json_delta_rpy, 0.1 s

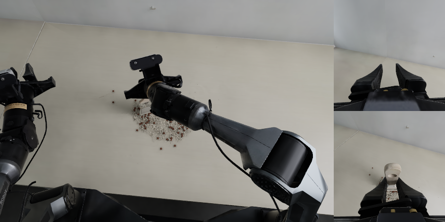R 363 101 183, 66 28 -70, 40 -91 1, 23. L 304 429 279, 91 38 -16, 39 -92 1, 35. Camera -24 17 790, 43 3 -90, 9 -100 1

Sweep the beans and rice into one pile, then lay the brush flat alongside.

{"right": {"position": {"x": -0.4, "y": 0.3, "z": -0.2}, "grip": 0.00}}
